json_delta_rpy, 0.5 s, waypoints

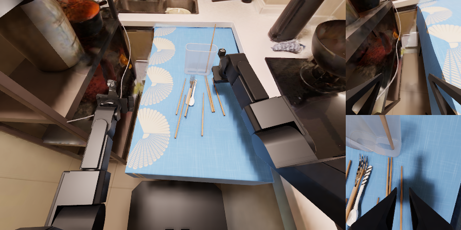R 697 -193 44, 36 3 -93, 10 -99 1, 26. L 609 272 26, 85 9 -52, 1 -99 -14, 99. Base. Camera 218 26 540, 50 0 -86, 0 -100 0

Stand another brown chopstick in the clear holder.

{"right": {"position": {"x": 0.0, "y": 1.6, "z": -32.2}, "rotation": {"roll": 0.0, "pitch": -0.1, "yaw": -0.6}, "grip": 0.27}, "left": {"position": {"x": 0.0, "y": 0.2, "z": -0.1}, "rotation": {"roll": 0.0, "pitch": 0.1, "yaw": 0.1}}, "base": {"forward": 0.0, "left": 0.0, "turn_left": -0.1}}
